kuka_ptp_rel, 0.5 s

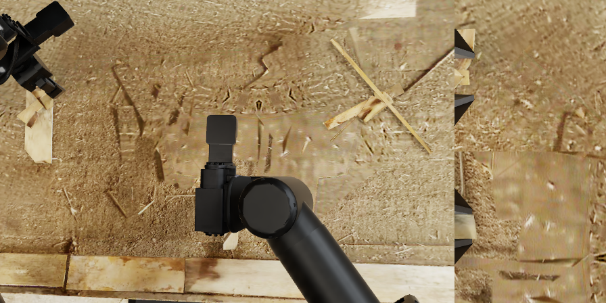R joints 4 -21 31 -110 -87 53 -76, 258 -91 28, 19 1 -98, -1 -100 -1, 27. L joints -63 36 -87 -65 38 62 -27, 485 302 34, 4 3 -100, -74 -67 -5, 41. Camera 137 -194 853, 23 14 -96, 3 -99 -13

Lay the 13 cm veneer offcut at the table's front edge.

R: PTP_REL {A1 -0.04, A2 -0.03, A3 0.57, A4 1.16, A5 1.63, A6 -0.68, A7 1.62}
R: GRIP(39.3)
L: PTP_REL {A1 0.01, A2 0.00, A3 0.05, A4 -0.03, A5 0.03, A6 0.00, A7 0.03}
L: GRIP(40.7)
